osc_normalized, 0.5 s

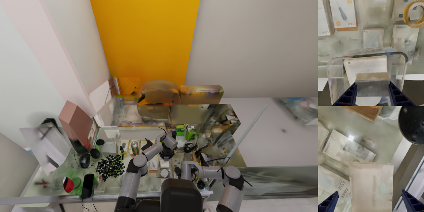R 302 -155 50, 14 -22 -97, -83 -55 0, 86. L 456 8 87, 0 0 -100, 7 -100 0, 43. Camera -43 59 1227, 70 3 -71, 6 -100 2

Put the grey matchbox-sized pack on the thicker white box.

[-0.021, -0.027, -0.055, 0.003, 0.000, -0.061, -0.67, 0.003, -0.003, 0.005, -0.005, -0.002, 0.002, 0.52]
